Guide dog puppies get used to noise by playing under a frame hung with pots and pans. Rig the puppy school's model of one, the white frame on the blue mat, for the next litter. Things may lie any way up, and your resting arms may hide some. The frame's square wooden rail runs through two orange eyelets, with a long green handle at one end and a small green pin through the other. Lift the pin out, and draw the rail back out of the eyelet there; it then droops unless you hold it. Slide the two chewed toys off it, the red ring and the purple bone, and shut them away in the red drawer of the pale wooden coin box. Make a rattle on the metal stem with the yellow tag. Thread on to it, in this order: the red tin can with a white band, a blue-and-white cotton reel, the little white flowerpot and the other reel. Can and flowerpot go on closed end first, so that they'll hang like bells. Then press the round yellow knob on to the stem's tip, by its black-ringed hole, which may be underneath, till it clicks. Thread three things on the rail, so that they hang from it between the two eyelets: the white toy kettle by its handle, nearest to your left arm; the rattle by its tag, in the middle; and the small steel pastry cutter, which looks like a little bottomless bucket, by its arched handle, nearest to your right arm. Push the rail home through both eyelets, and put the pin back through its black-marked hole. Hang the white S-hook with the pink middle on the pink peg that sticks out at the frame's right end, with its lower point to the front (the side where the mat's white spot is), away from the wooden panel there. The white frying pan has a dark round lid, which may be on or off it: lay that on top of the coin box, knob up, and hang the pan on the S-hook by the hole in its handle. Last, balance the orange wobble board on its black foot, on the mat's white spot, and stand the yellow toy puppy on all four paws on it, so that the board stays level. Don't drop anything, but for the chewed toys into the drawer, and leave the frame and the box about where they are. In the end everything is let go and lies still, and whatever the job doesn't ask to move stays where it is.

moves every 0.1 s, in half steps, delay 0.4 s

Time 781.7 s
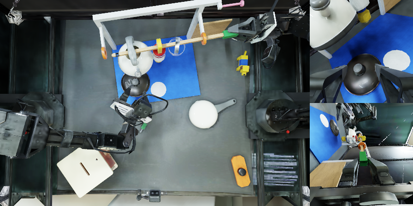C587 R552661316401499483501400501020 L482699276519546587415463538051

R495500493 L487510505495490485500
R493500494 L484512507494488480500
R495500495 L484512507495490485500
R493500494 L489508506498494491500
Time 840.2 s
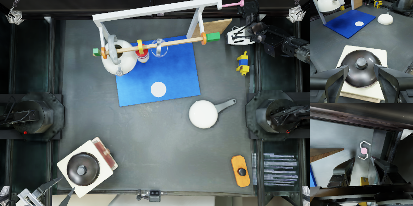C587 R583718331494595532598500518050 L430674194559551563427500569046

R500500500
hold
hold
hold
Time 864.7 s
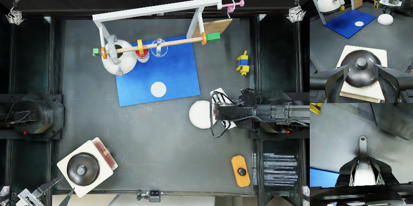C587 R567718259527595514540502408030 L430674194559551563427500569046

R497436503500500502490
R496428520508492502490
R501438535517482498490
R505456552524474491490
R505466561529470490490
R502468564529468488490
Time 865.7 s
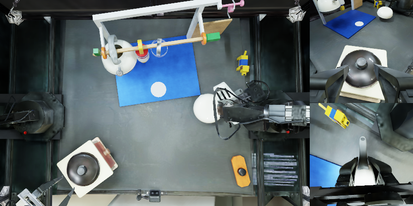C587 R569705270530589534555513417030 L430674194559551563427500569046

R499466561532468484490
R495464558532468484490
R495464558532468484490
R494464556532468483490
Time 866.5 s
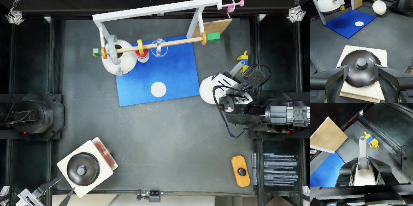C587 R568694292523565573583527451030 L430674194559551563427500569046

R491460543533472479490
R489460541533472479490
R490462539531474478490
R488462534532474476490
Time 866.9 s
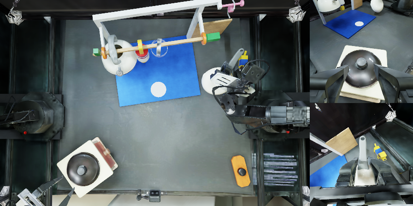C587 R566687300514548587592525471030 L430674194559551563427500569046

R489462532534474477490
R488462526533472479490
R487462522533472479490
R489466524531476480490
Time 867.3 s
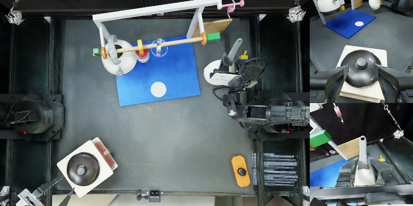C587 R564681306504530595598518491030 L430674194559551563427500569046

R490470528529478482490
R491482531519486488490
R494490527510494494490
R495496521
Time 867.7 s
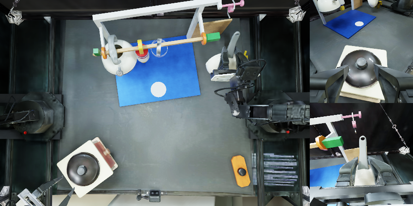C587 R561674311490512599599507510030 L430674194559551563427500569046

R494496517
R494494517
R492494519
R492494519
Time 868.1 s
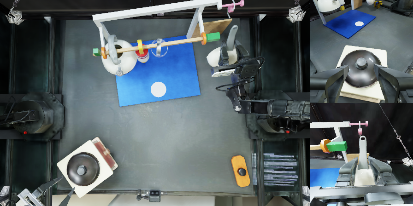C587 R560672315485505599599501515030 L430674194559551563427500569046

R493494513
R496496507
R497496505
R499496504
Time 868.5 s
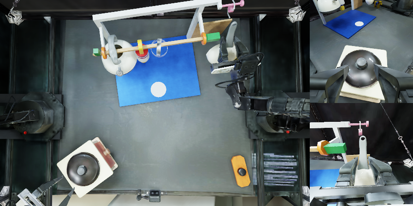C587 R559672318484505599599501516030 L430674194559551563427500569046

R499496504
R497496503
R497494503
R499496504
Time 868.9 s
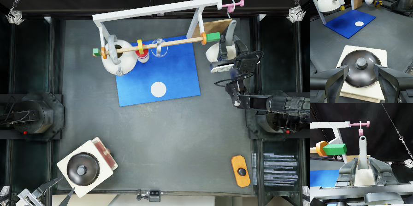C587 R559672319484505599599501516030 L430674194559551563427500569046

R497496503
R498496502
R498496502
R497496503
R499496504
R499496504
R498496502
R498496502
R499496504
R499496504
R499494504
R497494503
R498496502
R498496502
R498496502
R498496502
R498496502
R499496504
R500496502
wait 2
R498502508
R495502513
R496504518498500502490
R494506517
R493508515
R495506515
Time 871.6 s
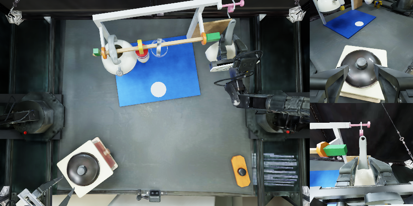C587 R558672320484505599599500516030 L430674194559551563427500569046

R495504511
R496502507
R497502503
hold
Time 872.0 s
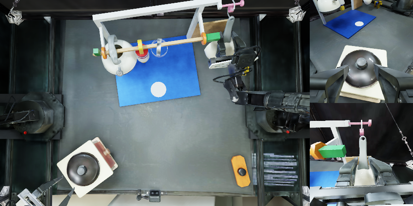C587 R557673322484506599599501516030 L430674194559551563427500569046

hold
hold
hold
hold
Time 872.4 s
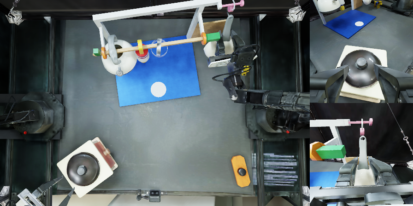C587 R557673323484506599599501516030 L430674194559551563427500569046

R500504500498500500490
R500506502
R498508502498500498490
R499508504
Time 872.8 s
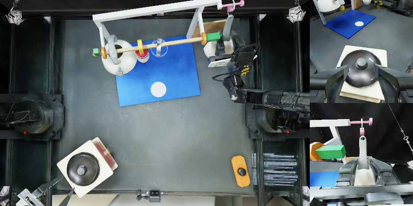C587 R557673323484506599599501516030 L430674194559551563427500569046

R500504502
hold
hold
hold
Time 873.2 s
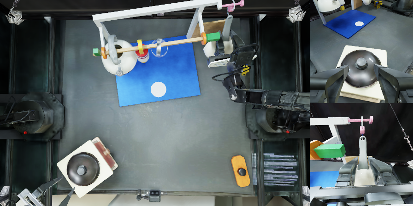C587 R557674323484507598599501516030 L430674194559551563427500569046

R497498505
R495500511
R497504514502498500490
R499506516506500501490
R499504512506500501490
R499502512510500500490
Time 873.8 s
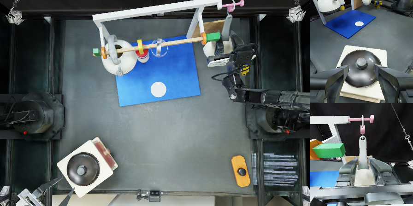C587 R557674324484507598599501516030 L430674194559551563427500569046

R499502512512500501490
R501502515514502501490
R501502513516502503490
R501502513516502503490
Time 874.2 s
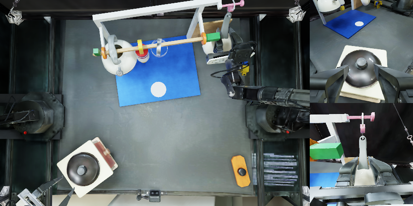C587 R556675327483504599599501517030 L430674194559551563427500569046

R501502513516502501490
R501500513516502501490
R503502513516500501490
R503500513516500501490
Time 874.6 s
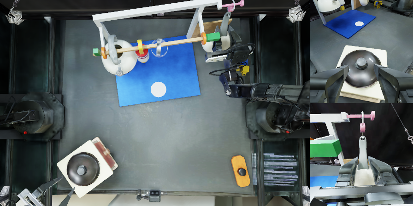C587 R556676329484495599599501516030 L430674194559551563427500569046

R502500511516502501490
R503500507510502502490
hold
R504498501
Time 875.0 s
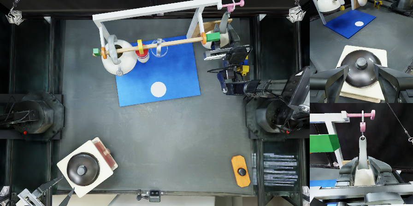C587 R556677332484485598599500516030 L430674194559551563427500569046

R504498499
R504500499
R504498499
R504498499
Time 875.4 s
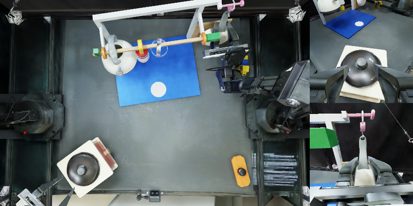C587 R555677333485481597599501516030 L430674194559551563427500569046

R504498499
R504498499
R504500499
R504498499
R506498499
R506498499
R504498499
R504498499
R506498499
R504498499
R504498499
R504500499
R504498499
R504498499
R504500499
R504498499
R504500499
R504498499
R504498499502500500525
R504498499502500500525
R504500499500502500517
R504500499
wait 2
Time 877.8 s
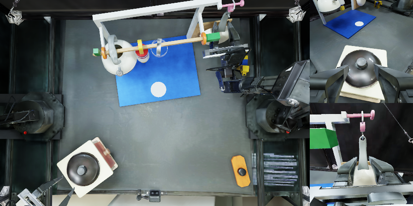C587 R555677333485480597599501516051 L430674194559551563427500569046

hold
hold
hold
R505502468500498498500
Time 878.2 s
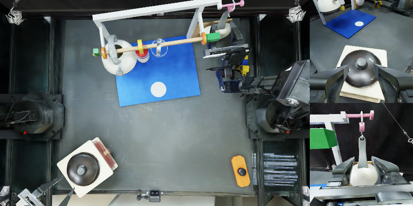C587 R556677333485481597599501515053 L430674194559551563427500569046

R511500439
R506500444
R505498440
R515498434498500500500
R501504418495492493500
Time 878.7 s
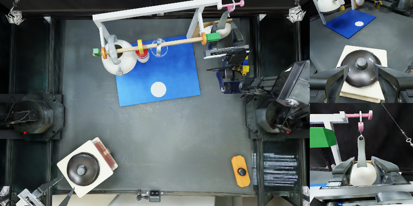C587 R557677329486481597599500514053 L430674194559551563427500569046

R488510415490486488500
R490510434490490488500
R485516437489488483500
R482522433486484479500
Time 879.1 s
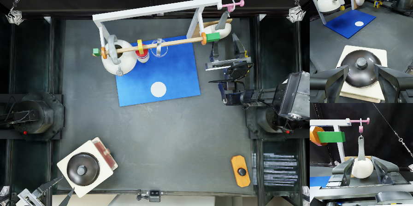C587 R558677318484482597599499516053 L430674194559551563427500569046

R481522437486482479500
R482524433486482479500
R485526429487482477500
R485524435488482479500
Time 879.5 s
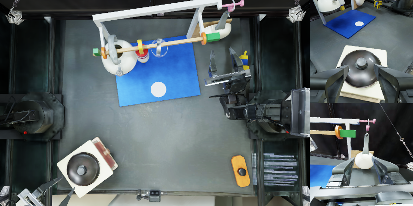C587 R554680306475490596597491524053 L430674194559551563427500569046

R488526434488482479500
R491528430487482477500
R490524434488482479500
R488524432486480481500
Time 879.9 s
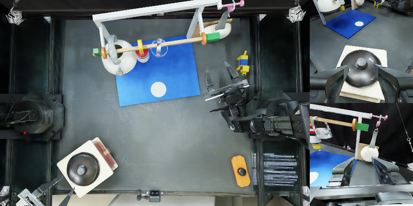C587 R550684294464502593591481536053 L430674194559551563427500569046

R489524428486480481500
R489522428487480483500
R491522426488480481500
R494526423486480479500
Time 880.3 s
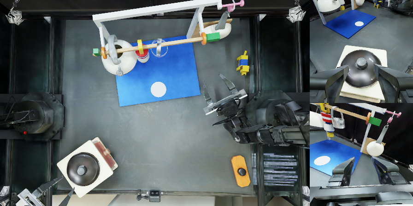C587 R548688283456514589584473546053 L430674194559551563427500569046

R493522427485480482500
R498522424485480482500
R501522420486480481500
R500520424487480483500
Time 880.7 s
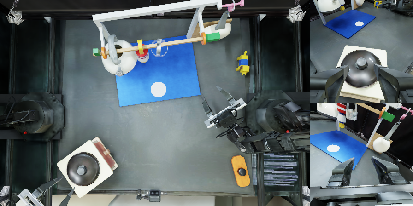C587 R547692270448527581574466558053 L430674194559551563427500569046

R505518421485480482500
R508518418483478482500
R507516422485478484500
R511514421485478484500
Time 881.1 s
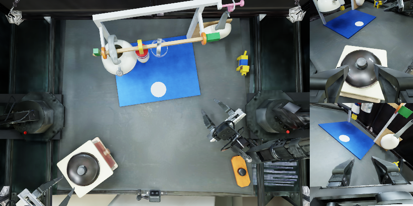C587 R547696258443540572562464569053 L430674194559551563427500569046

R514514417485478482500
R514512419485478484500
R519512420483478484500
R522508417483478484500
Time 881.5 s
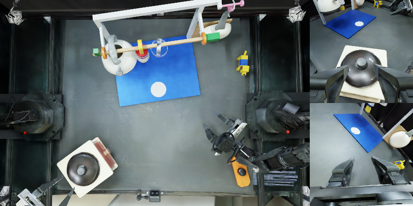C587 R549699245440552561549464579053 L430674194559551563427500569046

R523508421485478484500
R528506420483478484500
R534506419483476484500
R533504425483478486500
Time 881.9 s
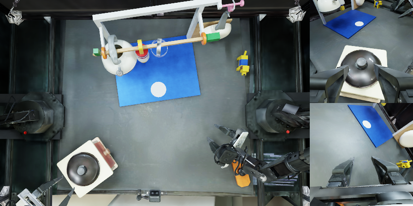C587 R553702232440564548535467588053 L430674194559551563427500569046

R537502424483476484500
R543502423483476482500
R540500431483478484500
R548500431481478484500
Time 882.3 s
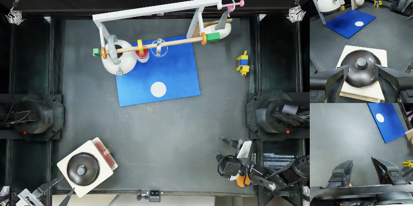C587 R558703219441573534520472594053 L430674194559551563427500569046

R554500432481476484500
R551498437483478484500
R557500443483478482500
R562502450483478482500
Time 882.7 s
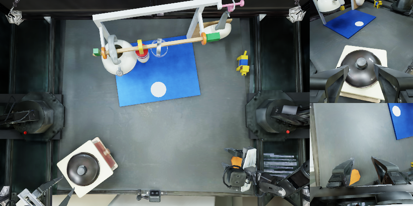C587 R566704209446582520505480598053 L430674194559551563427500569046

R561502454485480484500
R539502472490486490500
R534504483494490490500
R535506489494490490500
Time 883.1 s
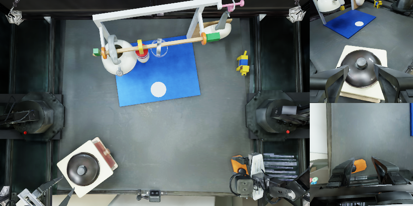C587 R576704200454589506491489599053 L430674194559551563427500569046

R537506490494488490500
R533506491495490493500
R526506491497492493500
R524506495497492493500
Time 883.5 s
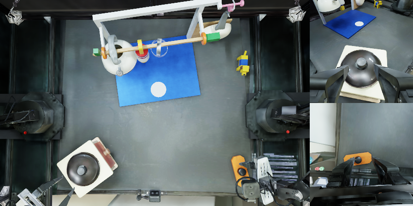C587 R582704196460592498485495599053 L430674194559551563427500569046

R522506494497492495500
R522506494497492495500
R522506493497492495500
R518504494499492496500
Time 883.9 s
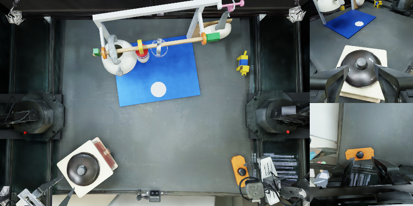C587 R587705195464593495481498598053 L430674194559551563427500569046

R511504496
R507504497
R505504497
R505502497
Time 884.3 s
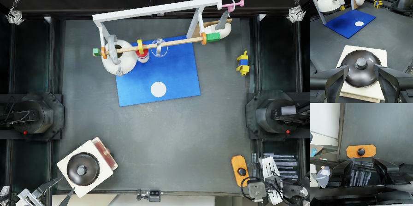C587 R590705195467594492479501598053 L430674194559551563427500569046

R505502497
R505504497
R505504497
R505504497
R502504498
R502504498
R502504498
R503502497
R502504498
R503502497
R503502497
hold
hold
R502502498
R502502498
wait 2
R494520499
R490534498
R488536499
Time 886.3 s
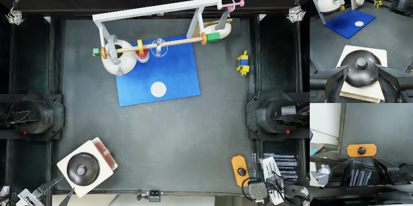C587 R590705194468594492478501597053 L430674194559551563427500569046

R485532501
R485528501502502500500
R488524499
R489522502
R491520502
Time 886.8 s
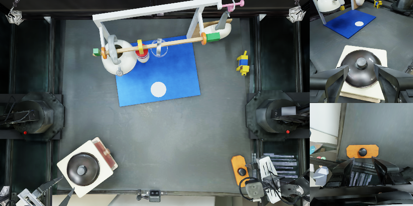C587 R589711194468594491475501597053 L430674194559551563427500569046

R491520504
R491520504
R491516502
R493510503
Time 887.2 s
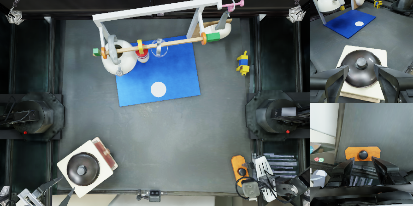C587 R588714193467594492475500597053 L430674194559551563427500569046

R495508505
R495508505
R495508505
R495508505
